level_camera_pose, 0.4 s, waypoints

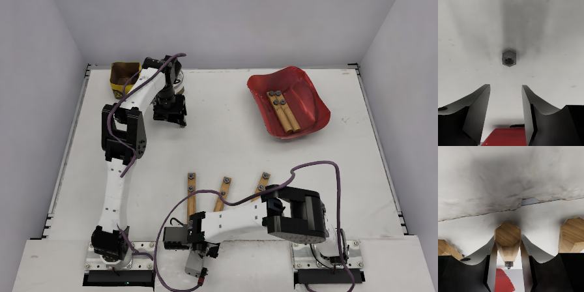R -14 961 260, 8 96 25, -96 1 28, 27. L -131 921 629, 2 100 0, -1 0 100, 43. Camera 978, 0 87 49, 100 0 0
R496740315508596525404501528027 L467730407502600500499500600043

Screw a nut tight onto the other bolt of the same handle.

R496740315508597525404501528000 L465736408499600498496502600044
